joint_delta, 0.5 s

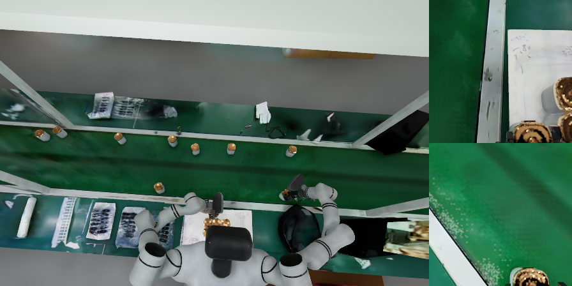R joints 29 76 -118 -45 -89 -61 111, 364 -397 89, 17 21 -96, 78 -63 0, 63. L joints -29 -112 129 93 136 75 -149, 233 27 78, 1 -34 -94, -100 -5 1, 49. Camera 67 44 1385, 41 1 -91, 7 -100 2

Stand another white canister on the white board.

R521542495567494519468501 L477503523489492479475488
